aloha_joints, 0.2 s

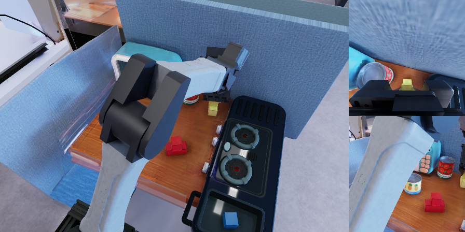R joints -15 125 95 -23 -18 -22, 521 -97 47, 64 16 -75, 24 -97 0, 25. Camera 11 -168 592, 57 24 -79, 39 -92 0
[-0.256, 2.175, 1.665, -0.399, -0.320, -0.386, 0.34]

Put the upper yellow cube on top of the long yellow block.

[-0.256, 2.181, 1.665, -0.398, -0.320, -0.386, 0.19]
